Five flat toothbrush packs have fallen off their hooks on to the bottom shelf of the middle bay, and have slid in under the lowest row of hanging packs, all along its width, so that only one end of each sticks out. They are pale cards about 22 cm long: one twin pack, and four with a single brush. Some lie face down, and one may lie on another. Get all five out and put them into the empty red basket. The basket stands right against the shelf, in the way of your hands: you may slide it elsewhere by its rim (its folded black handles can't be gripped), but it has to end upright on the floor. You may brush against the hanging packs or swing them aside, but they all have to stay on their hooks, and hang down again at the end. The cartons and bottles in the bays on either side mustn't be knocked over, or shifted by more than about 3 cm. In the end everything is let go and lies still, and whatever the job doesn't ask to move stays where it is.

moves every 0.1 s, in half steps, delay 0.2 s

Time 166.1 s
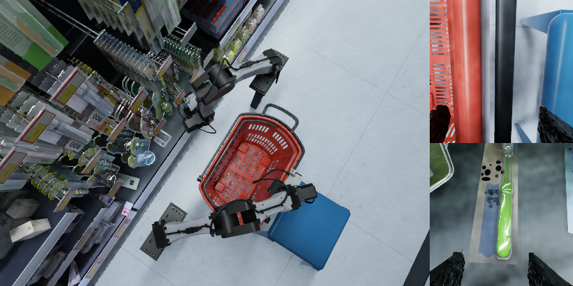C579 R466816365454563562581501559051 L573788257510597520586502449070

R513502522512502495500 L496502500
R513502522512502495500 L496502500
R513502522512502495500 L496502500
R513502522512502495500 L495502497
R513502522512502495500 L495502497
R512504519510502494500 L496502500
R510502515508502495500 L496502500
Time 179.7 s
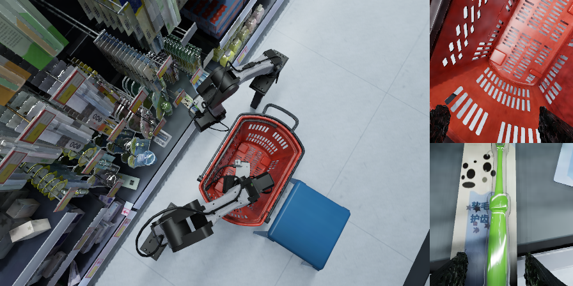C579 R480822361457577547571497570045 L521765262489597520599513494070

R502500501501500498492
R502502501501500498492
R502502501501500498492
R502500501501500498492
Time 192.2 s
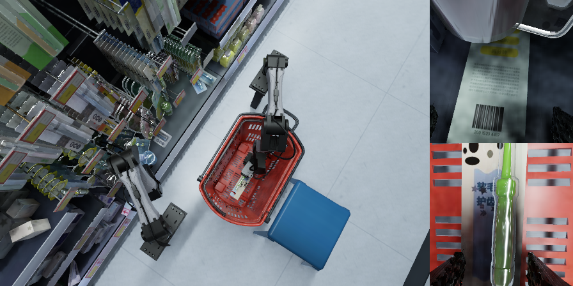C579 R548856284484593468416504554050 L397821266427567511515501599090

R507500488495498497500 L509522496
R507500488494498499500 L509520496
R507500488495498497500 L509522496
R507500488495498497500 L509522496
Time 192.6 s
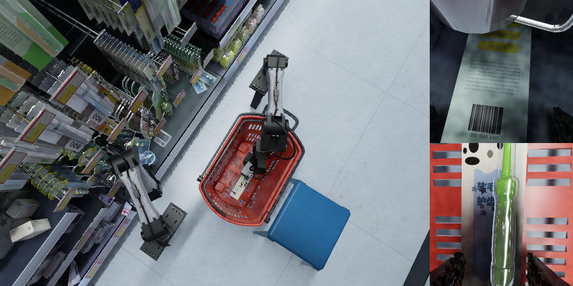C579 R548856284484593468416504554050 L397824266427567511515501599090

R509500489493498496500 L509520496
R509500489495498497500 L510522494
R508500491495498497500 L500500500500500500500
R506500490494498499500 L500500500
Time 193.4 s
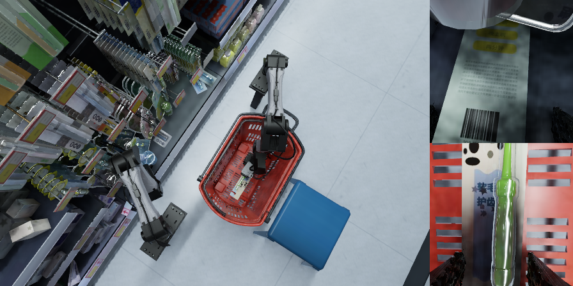C579 R548856284484593468416504554050 L396825267425565512515500599090

R508500491495498497500 L505502496499500497492
R508500491495498497500 L505502496499500497492
R508500491495498497500 L505502496499500497492
R506500490495498497500 L505502496499500497492
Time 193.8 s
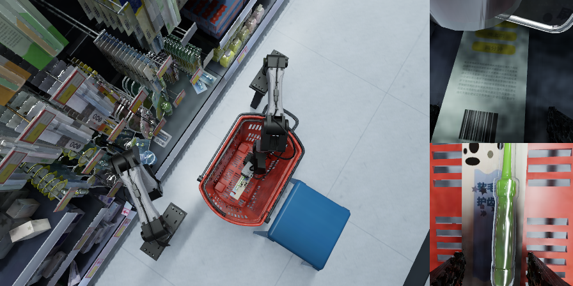C579 R548856284484593468416504554050 L396825267425565512515500599081

R506500490494498499500 L506502494499500497492
R505500491494498499500 L506502494499500497492
R504500489494498499500 L506502494499500497492
R504498489494498499500 L506502494499500497492
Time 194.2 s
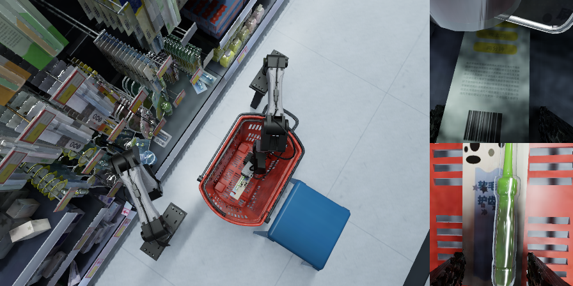C579 R548856284485594468416505554050 L396825267425565512515500599070

R504498489494498499500 L506502494499500497492
R503498488494498499500 L506502494499500497492
R504498486493498500500 L506502494499500497492
R503498488493500500500 L504502493499500497492
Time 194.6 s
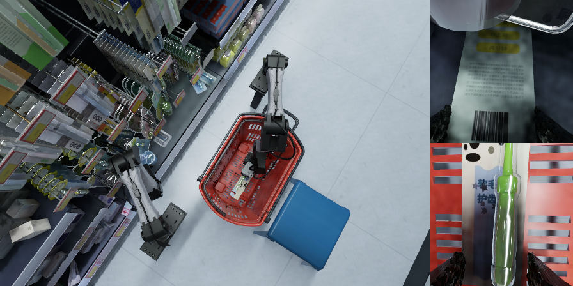C579 R548856285485594468416505554050 L396825267425565512515500599059

R503498488493500500500 L504502493499500497495
R504496486494500499500 L506502494499500497495
R504496486494498499500 L506502494499500497506
R504496486494498499500 L505502496
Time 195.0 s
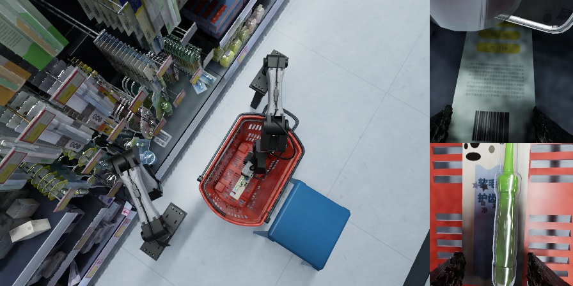C579 R548856285485594468416505554050 L396825267425565512515500599058

R503496488493500500500 L504502493
R503496488493500500500 L504502493
R503496488493498500500 L506502494
R503496488 L506502494
R503498488 L506502494
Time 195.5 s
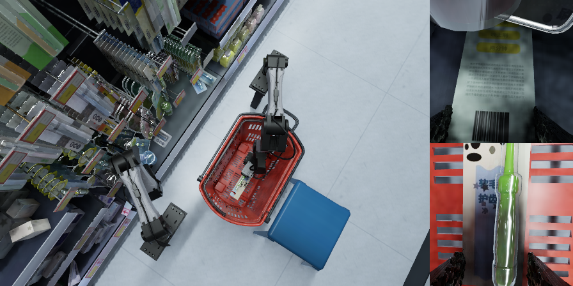C579 R548856285485594468416505554050 L396825267425565512515500599058

R502498489 L504502493
R502498489 L504502493
R503496488 L506502494
R502496489 L505502496
R502498489 L505502496
R502496489 L503502495
R502496489 L504502493
R502496489 L505502496
R502496489 L506502494
R502498489 L505502496
R502498492 L504502493
R501500494 L504502493
R502500497 L505502496
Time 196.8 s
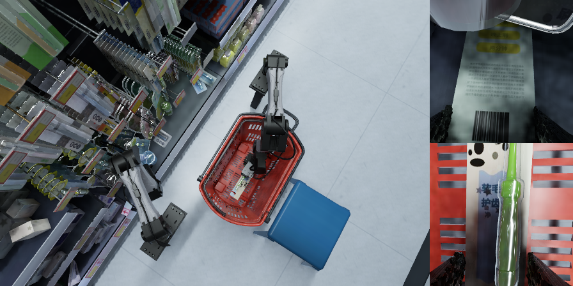C579 R548856283485593466416506553050 L396825267425565512515500599058

L505502496
L506502494
L505502496
L504502493
L504502493
L505502496
L505502496
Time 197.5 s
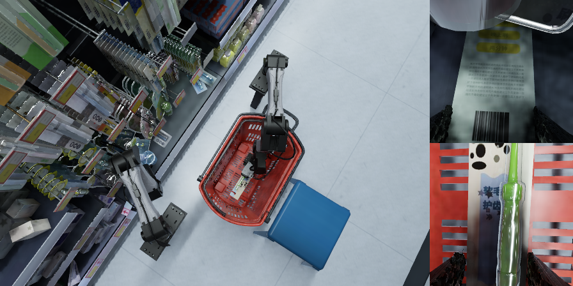C579 R548856283485593465416506553050 L396825267425565512515500599058

R502474501 L520492491495500492500
R500448500 L534484485494500487500
R497410501500502500500 L559476479492498482500
R493368477496506500500 L574472486493498480500
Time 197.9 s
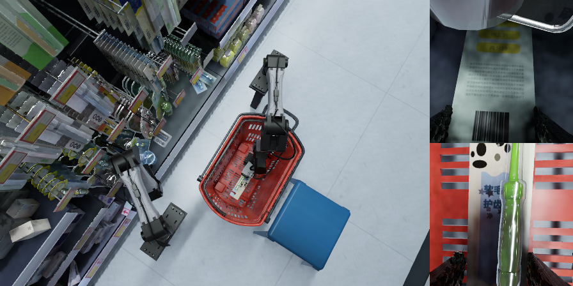C579 R549856285485593466416506553050 L397825266426566511515501599058

R486334457490512501500 L582470488493496480500
R481322461489518503500 L584472480491492480500
R475330492495526504500 L583470470488490481500
R470344519502532504500 L581468465487490483500
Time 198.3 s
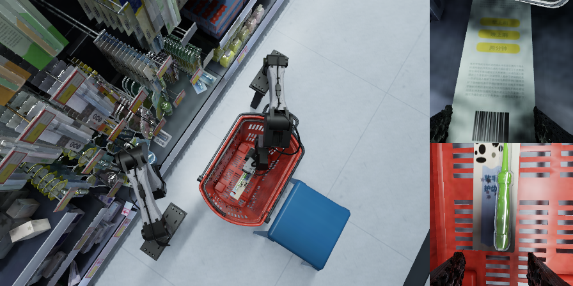C579 R549840287485593467416506554050 L408821264433574509518503598058

R461352538506538506500 L579468456485490482500
R456352546508542507500 L580468452482490483500
R450352552507546509500 L579466449478490482500
R446352559507550511500 L580462448475490483500
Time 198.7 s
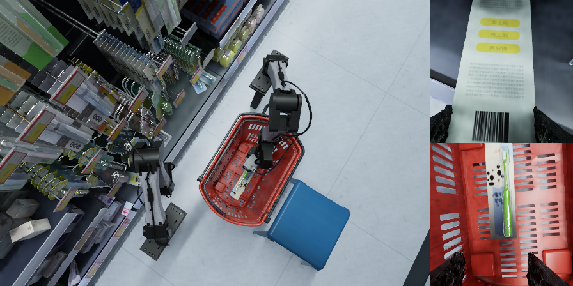C579 R547817287482592466423508563050 L422815264440580508519504598058

R439358571509552512500 L579456442473492486500
R437362583512556512500 L575452440472492488500
R430370598513556513500 L570444441472494493500
R428376609513558513500 L565436446472496497500
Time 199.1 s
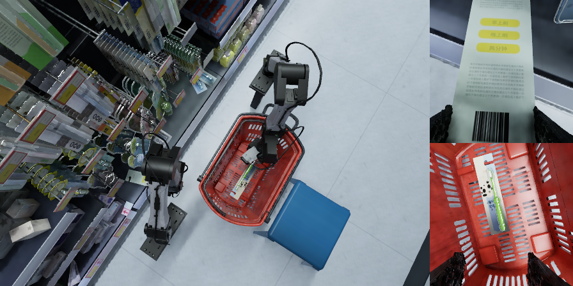C579 R543794291474591468436508576050 L436809263447585506521506598058

R420394627516560512500 L563424453473498503500
R413408639516562512500 L560416459474502505500
R403440652518562513500 L554404460475506511500
R402462658518562513500 L549394457475510515500
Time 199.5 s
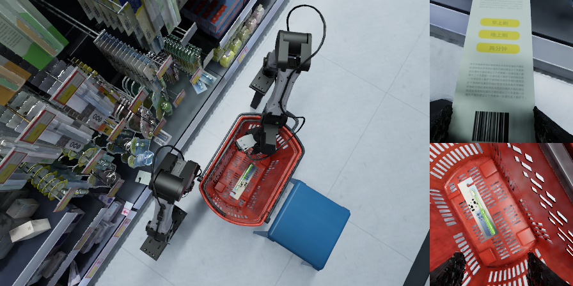C579 R534775300465590475456508590050 L449800262451587504525510596058

R404492657518560513500 L549384461478518522500
R409508653517558515500 L550376467480526525500
R418530642514556515500 L550384471485534526500
R423542629510552515500 L544392477489540526500
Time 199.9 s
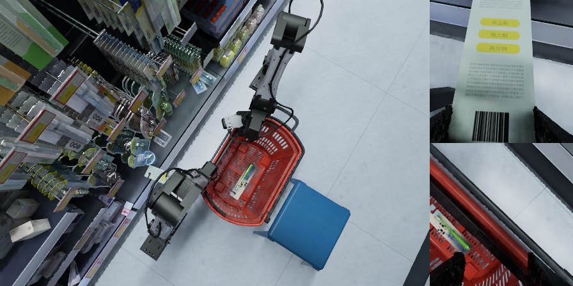C579 R519772321458590492485501599050 L463787263451587508536512592058

R428554613506550517500 L538406483493542524500
R431568608506548517500 L537414492497546524500
R435572606505546519500 L541422501501550522500
R435572601504546521500 L547426507502554520500
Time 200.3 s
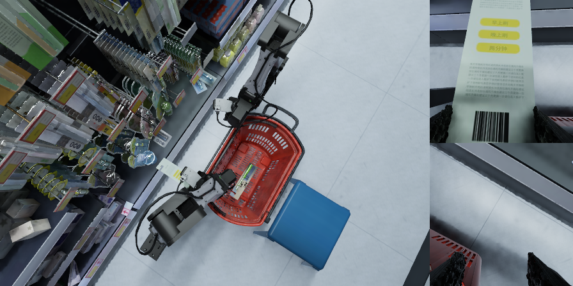C579 R510782342457590510511494599050 L476774262451585518555514582058

R436568599503544523500 L552432510503556518500
R436566599502542524500 L555434514505556515500
R440558604504540525500 L559438514506558513500
R442550605506536525500 L562442516506558513500
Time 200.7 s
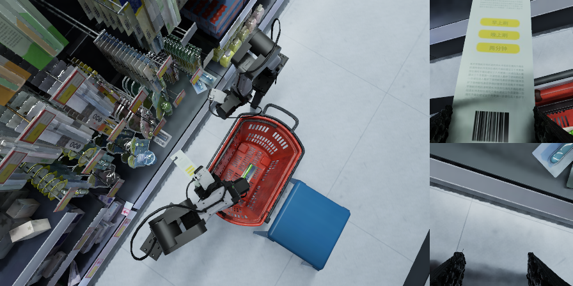C579 R505797359460589524534490593050 L488767263456583533574513566058

R447538606508532526500 L570446516507560511500
R450528603508528526500 L578448518509560508500
R458518598510522527500 L584454520510560503500
R464510595512518526500 L594456521510560499500
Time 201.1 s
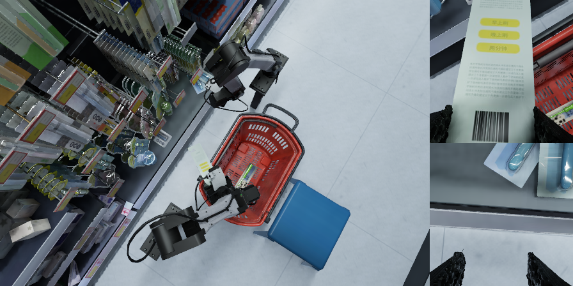C579 R501810376462587533553491584050 L498763263464582545589515543058

R471502585512514526500 L601460523509562496500
R480496581513514524500 L605464523509562493500
R487492573514510520500 L606478526507562492500
R495488567515510518500 L610490526505562491500
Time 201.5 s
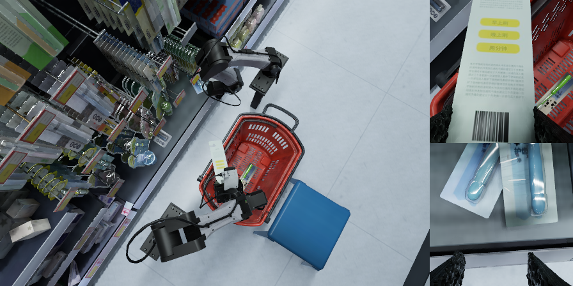C579 R498815389459583538563495578050 L510761264478582553597516516058

R497486559514508515500 L606522528497562493500
R501486554513508513500 L601552530489560496500
R499484541513506510500 L583594536483556501500
R500482528510504506500 L569616544478552501500
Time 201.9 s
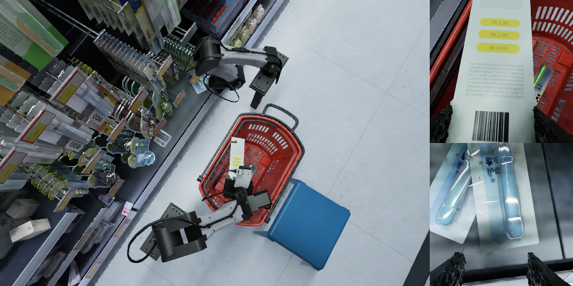C579 R497817397456579542567498575050 L522763267495583556598514488058

R500482519509504505500 L557624545479548499500
R506484517508504502500 L553624543481544496500
R509486517507506500500 L553614541485538494500
R512488519508506498500 L555606540489532491500
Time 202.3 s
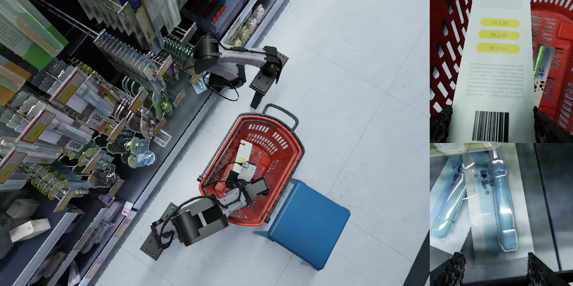C579 R496817399453577543567499574050 L525784272499590544592518467058

R512490519508506498500 L550596537494526490500
R512490519508506498500 L545590534496522491500
R512490519508506498500 L538586530498518492500
R512490519508506498500 L536582526499514490500
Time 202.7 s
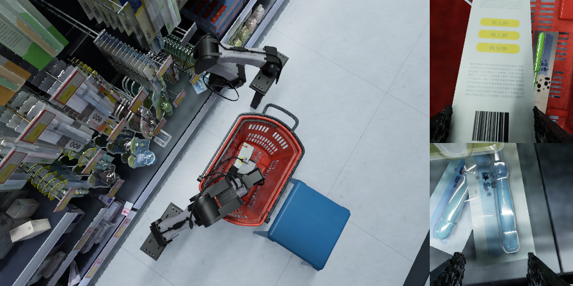C579 R496816399452577543567500574050 L527803276501593537587517454058

R512490519508506498500 L533576522499512490500
R511490516508506498500 L529572517501508491500
R508490514505504499500 L527570514502506489500
R502492508 L524568507502506489500
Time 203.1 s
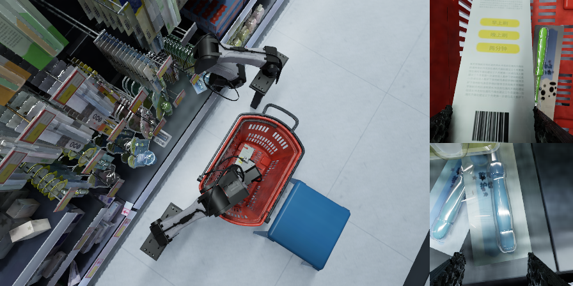C579 R496816400453576544567499574050 L528816278503594535585516450058

R499494506 L516568500502504489500
R497494505 L513568494502504492500
R498494503 L512568491502504492500
R498494503 L513568489503504490500
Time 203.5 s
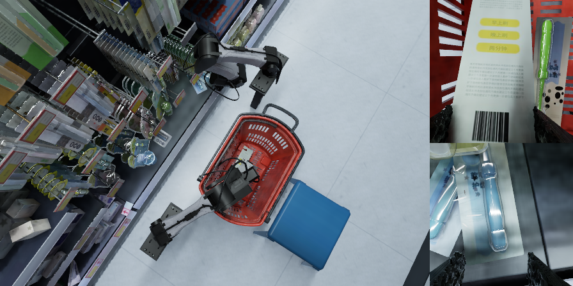C579 R498816401454576546568496573050 L527828278503594534585516449058

R496494502 L513568489503502490500
R496494502 L514568485503502490500
R496494502 L509570482501502494500
R496494502 L499572478
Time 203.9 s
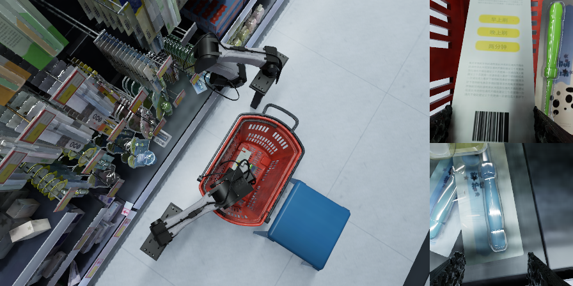C579 R498816401454576546568496573050 L526839276505593535585515449058

R496494502 L494566478
R496494502 L494560478
R496494502 L495550481
R496494502 L495544481
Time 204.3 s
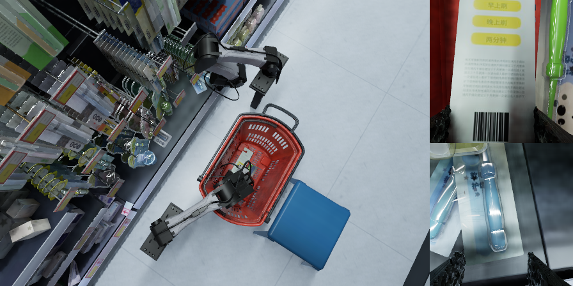C579 R498816401454576546568496573050 L526847274507593536585514448058

R496494502 L495532485498502499523
R496494502 L495522488498502499523
R495496501 L501514491498500499513
R495496501 L506510494
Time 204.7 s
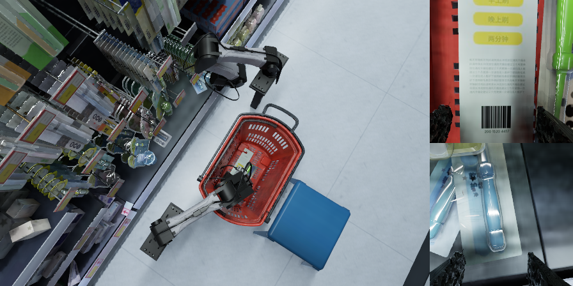C579 R498816401455576547568496573050 L524853272506593536584514448073

R493496500 L508510495
R493496500 L508510495
R493496500 L506510494
R493496500 L504510493
